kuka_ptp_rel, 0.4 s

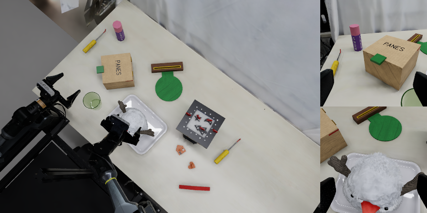R joints 75 86 -58 -50 53 90, 222 -18 216, 68 16 -71, 20 -98 -3, 100. L joints -2 1 0 -2 20 5, 178 301 190, 96 0 -27, -3 -99 -10, 100. Camera 170 -243 1273, 18 16 -97, 67 -74 0

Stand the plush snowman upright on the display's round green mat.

R: PTP_REL {A1 0.61, A2 0.72, A3 -0.18, A4 -0.77, A5 0.47, A6 1.12}
